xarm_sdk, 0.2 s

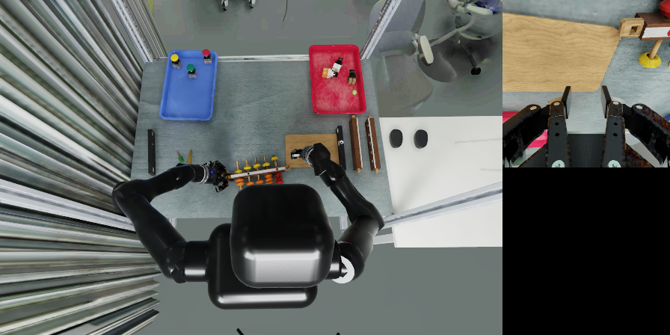R 441 -175 88, 45 17 -87, -18 98 10, 40. L 340 128 17, 13 -61 -78, 99 16 4, 21. Camera 8 14 1247, 30 2 -96, 1 -100 -2
right.set_servo_cartesian([440.5, -174.9, 87.6, 173.4, 28.3, -172.5])
right.set_gripper_position(389)
left.set_servo_cartesian([340.5, 128.3, 17.1, 177.0, 38.6, 97.6])
left.set_gripper_position(206)

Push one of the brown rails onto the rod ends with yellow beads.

right.set_servo_cartesian([445.1, -212.1, 87.6, 175.2, 28.7, -173.2])
right.set_gripper_position(382)
left.set_servo_cartesian([343.2, 128.5, 18.0, 175.8, 38.6, 94.8])
left.set_gripper_position(0)
